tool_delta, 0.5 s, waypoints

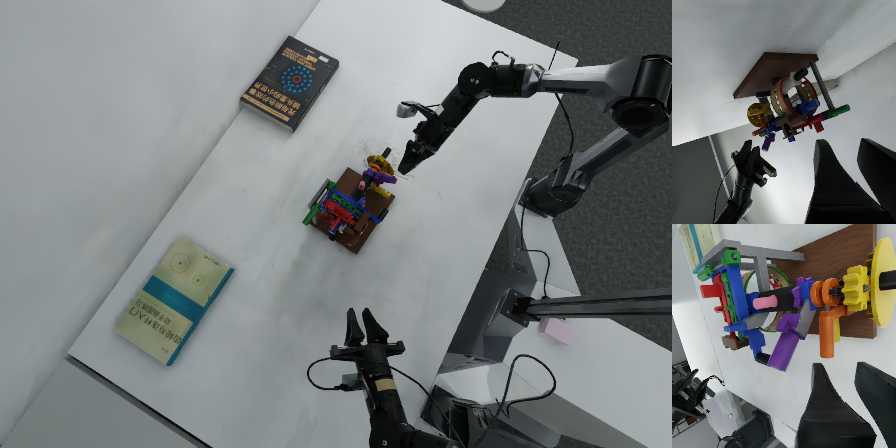R 159 723 328, -50 71 -49, 50 70 51, 27. L 44 699 -3, -21 47 86, -93 -36 -3, 27. Camera 876, 0 97 26, 100 0 0

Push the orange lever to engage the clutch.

R501499539500499499499 L500500500500500500501
